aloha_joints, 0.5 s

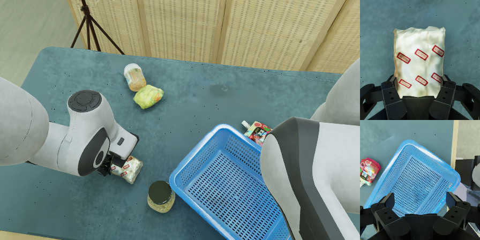R joints 0 -41 1 -155 -1 114 45, 328 -251 308, 0 -2 -100, -100 -2 0, 85. L joints -5 10 -1 -154 1 163 55, 406 204 47, 0 0 -100, -95 30 0, 61. Camera 100 -41 857, 51 7 -86, 14 -99 0
[-0.079, 0.168, -0.023, -2.688, 0.023, 2.853, 0.963, 0.71, -0.008, -0.710, 0.021, -2.697, -0.012, 1.984, 0.778, 1.00]

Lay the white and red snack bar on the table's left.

[0.113, 0.088, 0.080, -2.750, -0.011, 2.834, 1.299, 0.24, 0.149, -0.593, 0.190, -2.764, 0.112, 2.170, 0.920, 1.00]
